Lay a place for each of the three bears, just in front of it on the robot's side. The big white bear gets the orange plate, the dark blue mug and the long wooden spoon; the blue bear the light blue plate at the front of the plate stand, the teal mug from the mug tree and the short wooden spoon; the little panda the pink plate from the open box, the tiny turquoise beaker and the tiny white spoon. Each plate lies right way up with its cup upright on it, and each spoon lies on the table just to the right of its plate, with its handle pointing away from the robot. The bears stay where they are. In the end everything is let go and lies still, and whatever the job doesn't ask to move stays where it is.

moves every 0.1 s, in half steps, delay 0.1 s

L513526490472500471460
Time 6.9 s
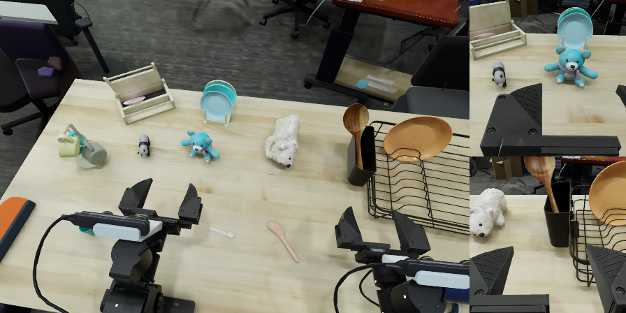C559 R582650307509509599600499491093 L463650325514510599599500486093

L528552480444500443460
L542560468420496426476
L549552461411488419500
L552546455407478422500
L552546451403468426500
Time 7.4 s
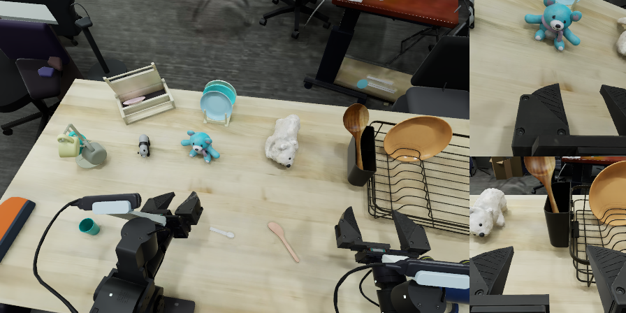C559 R582650307509509599600499491093 L470659321523542588593464493051

L549548447401456437500
L547548443398448447500
L547546441398436459500
L544544440399428471500
L546542437403420487500
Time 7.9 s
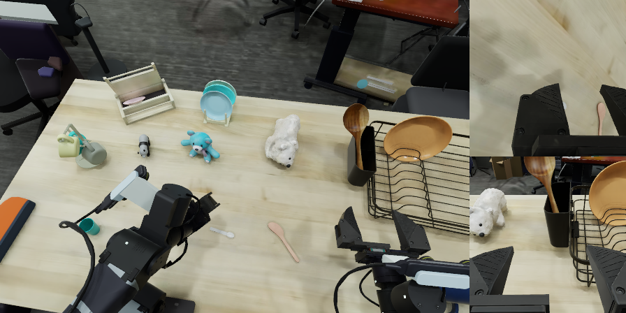C559 R582650307509509599600499491093 L483668312527581552573448544051

L544542436407416500500
L540538438419418513500
L537536443430420523500
L532528451449440525500
L527522462463458525500
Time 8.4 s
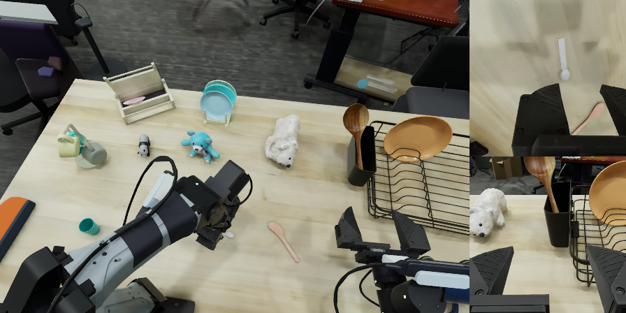C559 R582650307509509599600499491093 L496678306510599511546485588051

L506508471478474517500
L491502475486484514500
L479498477489490511500
L479496479489494510500
L481496480491496509500
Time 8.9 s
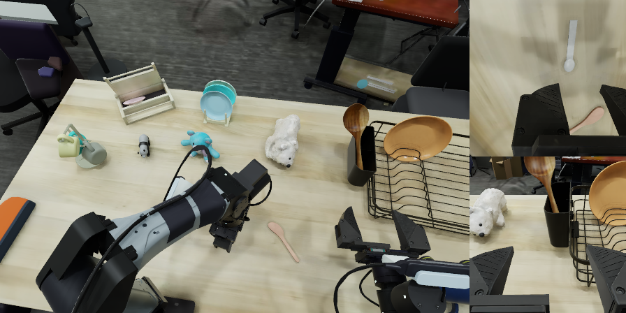C559 R582650307509509599600499491093 L501680304505600503534495594051

L483496480491498509500
L486496484493498509500
L488498487495500507500
L491500491
L493502495
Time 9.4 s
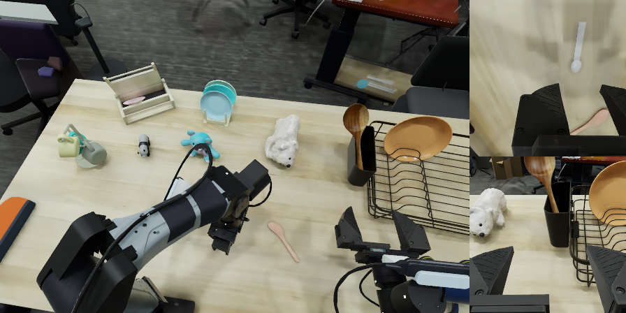C559 R582650307509509599600499491093 L499680302501600500533499594051

L496502499
hold
hold
L503516508502500498495
L506532513505500495495
L504546514505500495494
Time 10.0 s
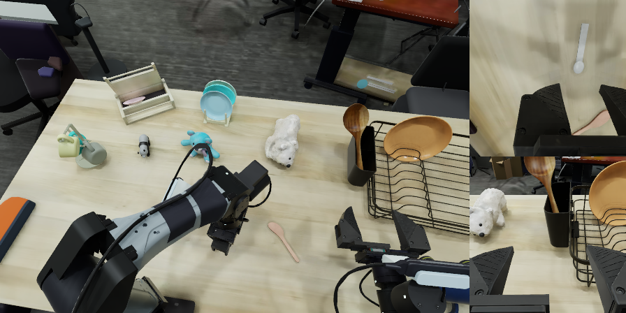C559 R582650307509509599600499491093 L499680302501600500533500594048

L501554508504500497494
L497552504502500500494
L494548501500500500494
L494534501500500500494
L496520503502500500495
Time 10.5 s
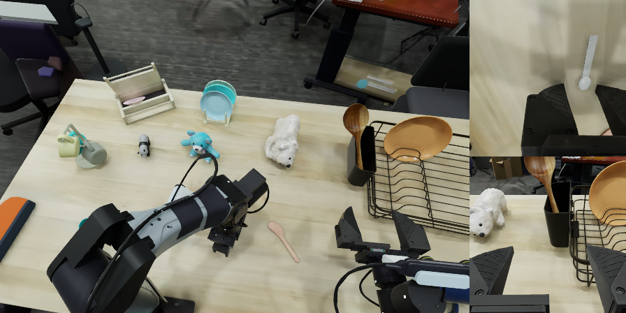C559 R582650307509509599600499491093 L498689301500600499533501594038

L499512506502500500494
L499512504502500500494
L498512502500500500494
L498510500500500500494
L498510500500500500494
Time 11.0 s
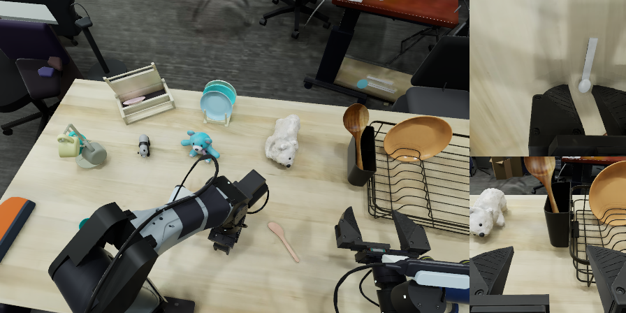C559 R582650307509509599600499491093 L498689302500600500533500594028

L496510501500500500494
L496510501500500500494
L496510501500500500494
L496510499500500500494
L494510499498500500494
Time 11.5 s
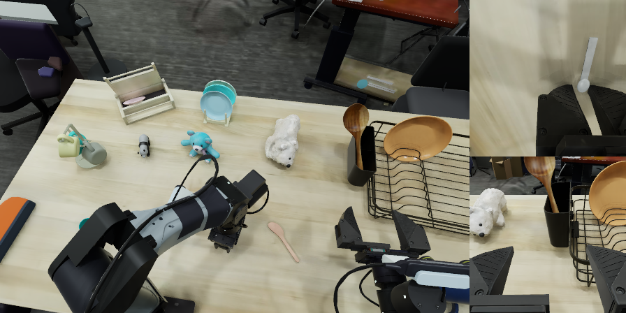C559 R582650307509509599600499491093 L498689301501600500533500594018

L494510499498500500494
L494510499498500502495
L494510499498500502495
L494510499500500502495
L494510499500500502507
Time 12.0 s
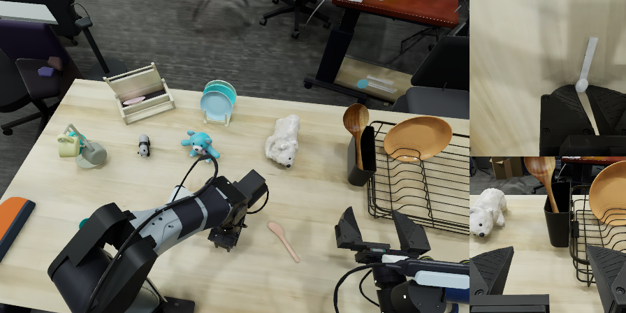C559 R582650307509509599600499491093 L498689301501600500533500594014

L494510499
L494510499
L494510499
L494510499
L494510499
L494510499
L494510499
L494510499
L494510499
L494510499
L494510499
L494510499
L481482492495514507500
L468454486491528509500
L436444521487558510500
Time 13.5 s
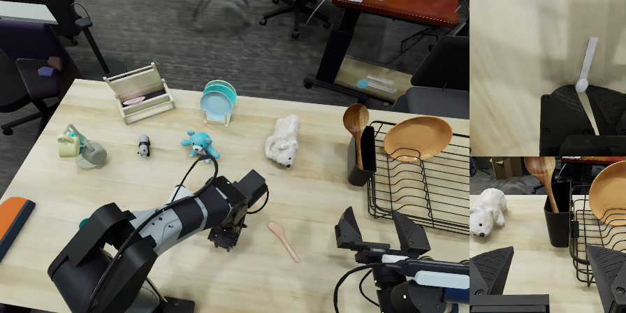C559 R582650307509509599600499491093 L498689301500600499535501594014

L408438555487584510500
L390446583488598504500
L382458582486608502500
L379470577486612500500
L381470578487614496500
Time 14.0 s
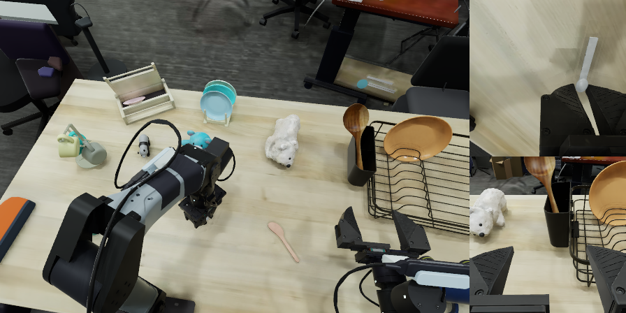C559 R582650307509509599600499491093 L479683314495600493569508572014

L384468582495614491500
L385466588498616486500
L383466590506612487500
L383466594512608486500
L402478584517588490500
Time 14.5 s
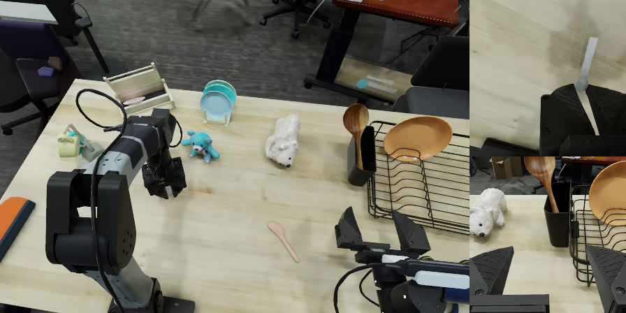C559 R582650307509509599600499491093 L453681331497600492597505523014

L420488579519570491500
L459512554515544494500
L483528541514522496500
L500526528512512496500
L506526517508506497500
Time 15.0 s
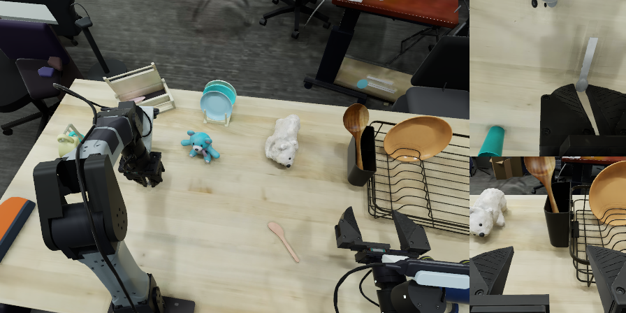C559 R582650307509509599600499491093 L439684339498600497600502494014

L506522511505504495500
L507520509503502496500
L507510509503502496500
L506500511505502495500
L507498509505502495514
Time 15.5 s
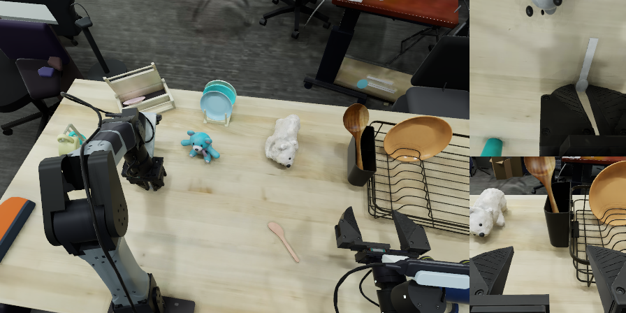C559 R582650307509509599600499491093 L439689339498600496600502493014

L507498509503502496512
L509498509503502496507
L513498506503502494500
L511498507503502494500
L511498507503502494500
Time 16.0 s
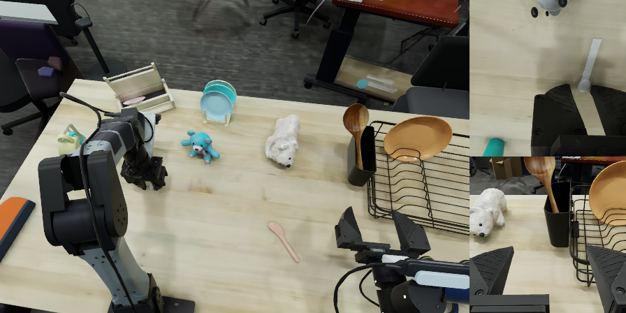C559 R582650307509509599600499491093 L439689339497600497600502493026

L511498507503502496500
L507498505
L503498504
hold
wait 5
R479532493468492504460 L499470508506498499500
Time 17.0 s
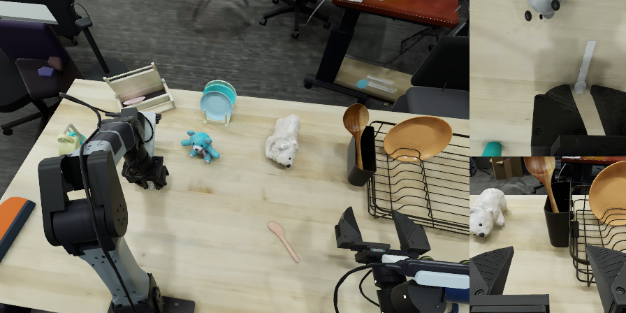C559 R582650307509509599600499491093 L440690340500600498600500493026

R459564483436484506460 L498440514512496498500
R440568476412476506475 L477400525547484502500
R434556471408472504500 L453362539581472505500
R433546467407472500500 L433336529610462510500
R434544462409472498500 L420332523620456510500
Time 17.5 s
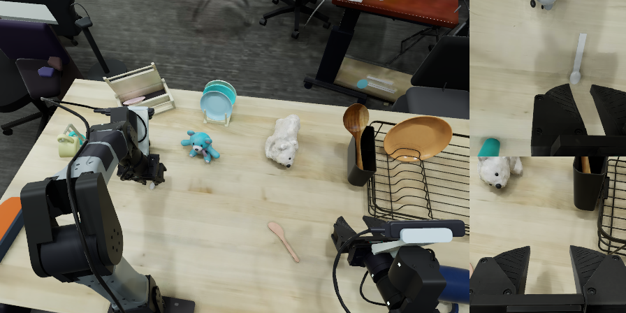C559 R572659305495551586600500506050 L439679340501598519600500498026

R436542458410474492500 L421338516625458514504
R438540456410474488500 L423334512627462517500
R441538453411474484500 L426336502624466524500
R445530453413476479500 L429332493621468528500
R447530451414476473500 L442368488594474526500
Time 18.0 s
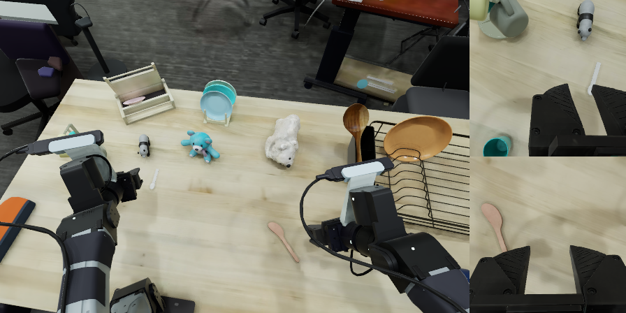C559 R558666303486588545597503525050 L428660335484567572598500521029

R449528448413476469500 L451404482569478521500
R453528448414476463500 L467428492544486514500
R455524448418476458500 L476442501530490510500
R452530456428476459500 L481444507523494507500
R451534462436476460500 L482450504519494506500
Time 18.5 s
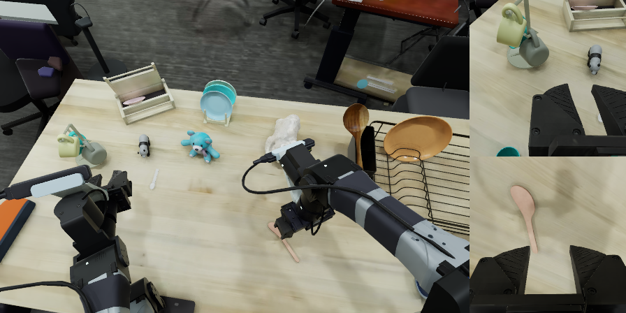C559 R540675303501600493590502544050 L422650331471535589595500531029

R477536461456484470500 L482458502515492504500
R501534462471492478500 L484464502513492504500
R525512458482500484500 L484466500513492504500
R528500466484502488500 L488472500511494505500
R526498468486502488500 L490480499506496503500
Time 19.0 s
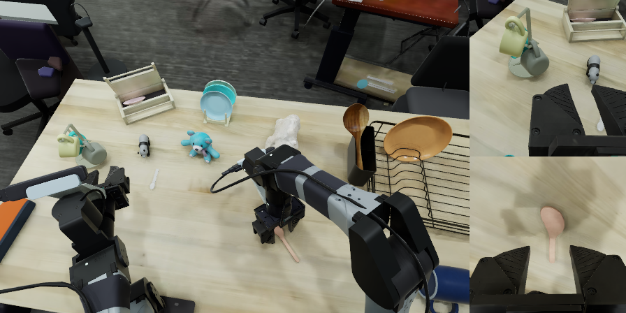C559 R532683302513596477585501552050 L421646332470530591595499532029

R522496471487500490500 L494492499
R524496471487500490500
R524496471487500490500
R522496471487500490500
R519496475489500491500
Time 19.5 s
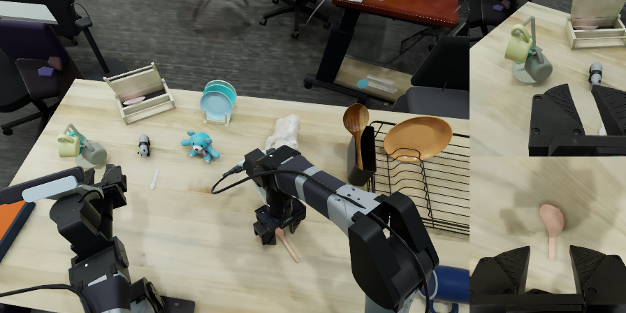C559 R533683301514596475585501552050 L420644332468527591594500533029

R514498484491500493500
R509500491495502495500
R503502496
hold
hold
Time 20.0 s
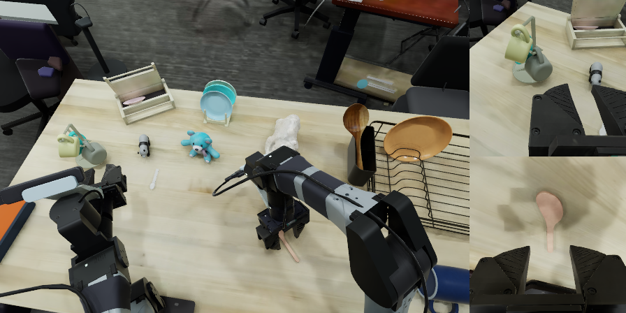C559 R535683298518594471585500552050 L420644332468527591594500533029

hold
R499518504504500503494
R497536506507502505494
R502546500504502503488
R504544497503502504488
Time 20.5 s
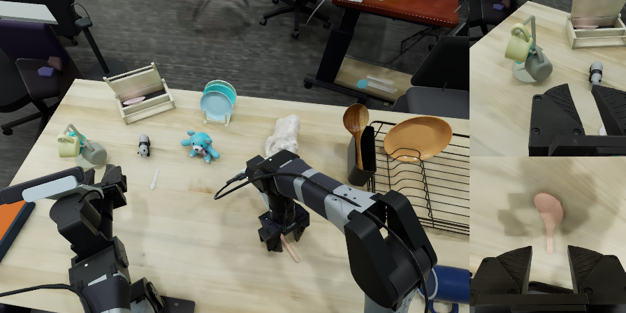C559 R536686296519593469586500551042 L420644332468528591594500533029

R499530504504502503488
R495518509504502503493
R492512513506500503488 L500496502
R494512513506500503488 L500496502
R494512513506500503488 L500496500
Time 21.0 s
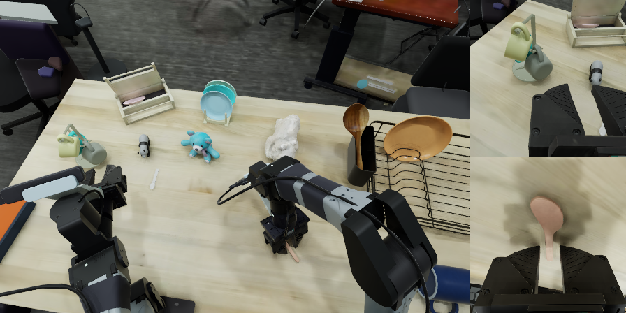C559 R538689295519593468586500551021 L420645332468528591594500533029

R492512513506500503490
R492512515506500503491
R492512515506500503494
R492512515506500503494
R492512515506500503495
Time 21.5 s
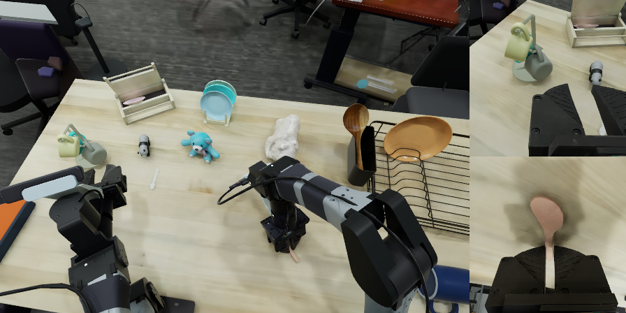C559 R538689295519593468586500550009 L420645332468528591594500533029

R492512515506500503495
R492512515506500503504
R494510513506500503500
R493510511
R495510511
R495510511
R495510511
R495510511
R495510511
R495510511
R495510511
R493510511
R495510511
R495510511
R495480511503484506500
R495448511499470508500
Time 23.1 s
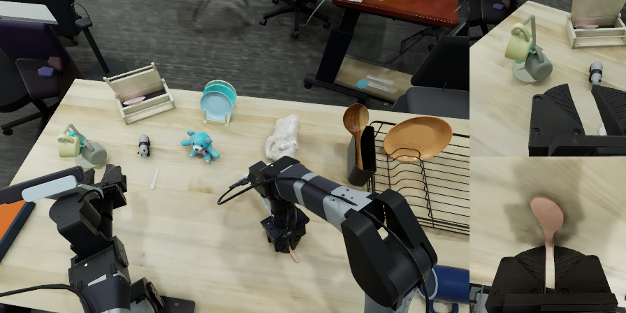C559 R538689295519593468586500550009 L420644332468528591594500533029

R469446540502426518500
R443446570506390529500
R429454572504366528500
R427466560499356520500
R429470558500354512500
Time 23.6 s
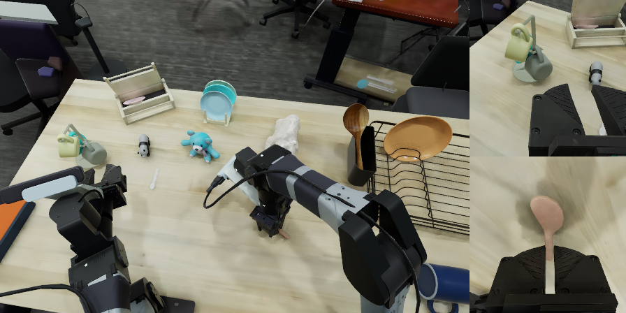C559 R528684308517597485553504585009 L420644332468528591594500533029

R428468562501354508500
R426464566503354504500
R424462569504354499500
R424464569507354493500
R422464567508354487500
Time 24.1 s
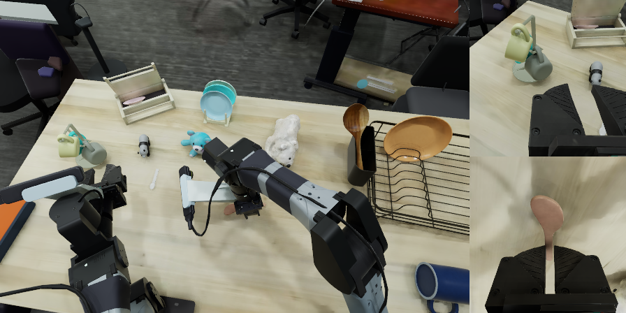C559 R511682322517598506470499595009 L420644332468528591594500533029

R418464567512358480500
R414464570515362478500
R421474561517390480500
R428482554518414485500
R454508530511444490500
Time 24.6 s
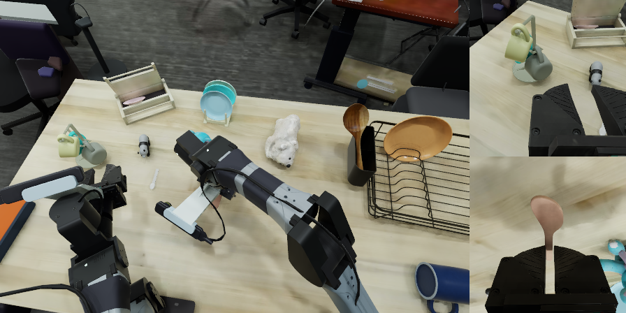C559 R495680336511595529412496548009 L420644332468528591594500533029

R473526512505464493500
R489530495499478494500
R498530486495486493500
R500524484495490493500
R504522481493492493500
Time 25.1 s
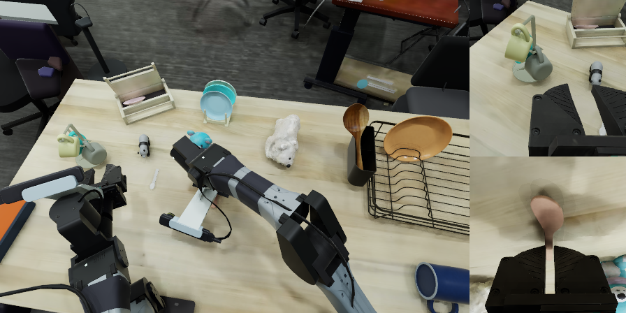C559 R491687340509594534405497532009 L420644332468528591594500533029

R505514479493492493500
R504506481493494495500
R504502481493494495515
R503502479493494495515
R505502477491494495511
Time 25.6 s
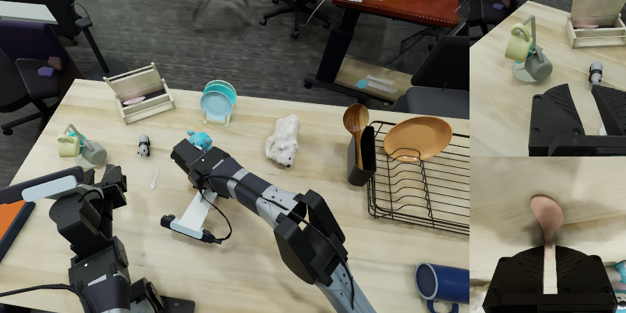C559 R491689340509593535405497532018 L420644332468528591594500533029

R507504475491494493500
R509504477491494493500
R509502477491496495500
R509502479491496495500
R508502481492498497500
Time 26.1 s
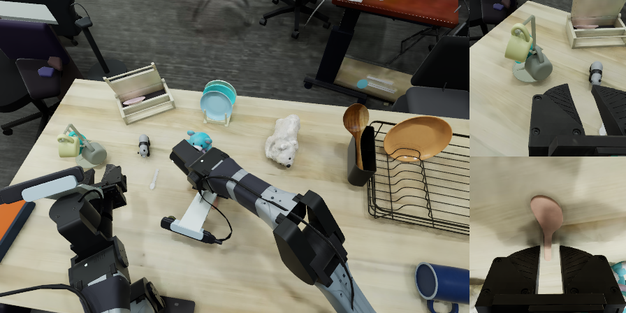C559 R490689340509593535405498530023 L420644332468528591594500533029

R508502481492500497500
R508502483494500499500
R505502489
R503502494
hold
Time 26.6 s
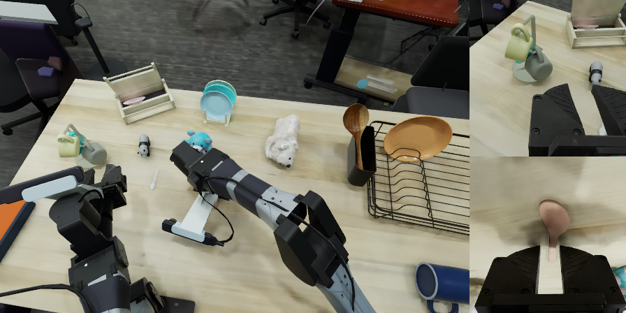C559 R491689338511594533404501529024 L420644332468528591594500533029

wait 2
R506478481494508501500
R509454464490514501500
R544426470486544516500
R573398490488570530500
R601374519498596543500
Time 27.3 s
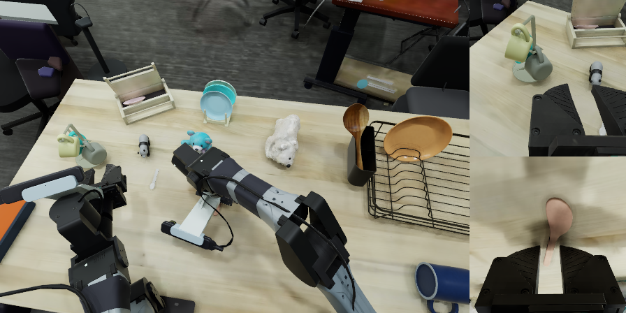C559 R496688330514597521407506537024 L420644332468528591594500533029

R624356550506612546500
R631358559514620547534
R625370558516622546534
R622384552516622546518
R622386556520624548500
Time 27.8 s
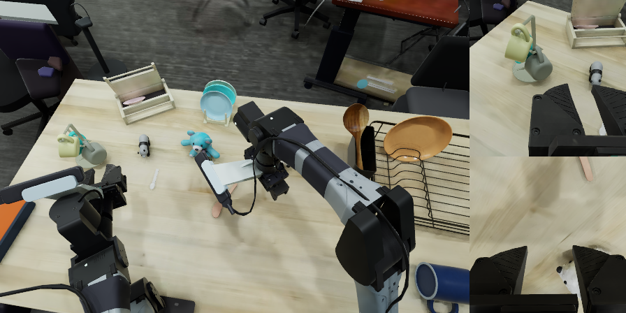C559 R525668334503600508455494589057 L420644332468528591594500533029

R625390562525626549500
R630390565527628549500
R629394574531628552500
R627398578533628552500
R632404585535624554500
